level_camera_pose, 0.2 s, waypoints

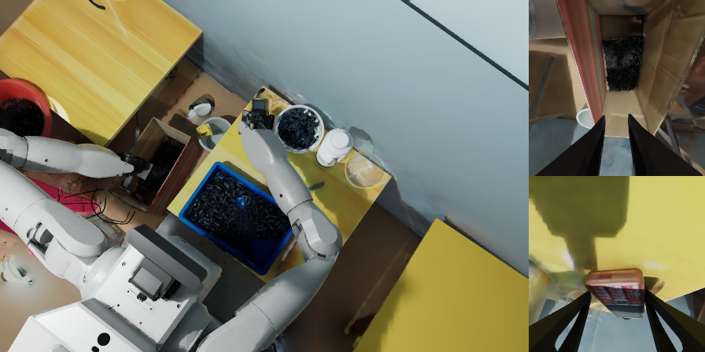R 2 1445 429, 16 92 35, -97 8 23, 70. L -456 1578 273, 7 99 12, -88 0 48, 30. Camera 1962, 1 99 15, 100 -1 0
R501861357516592535403508523070 L386894318507599512412500548030

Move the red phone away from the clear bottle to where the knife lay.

R500862357516592535403508522043 L386894318507599512412500548031
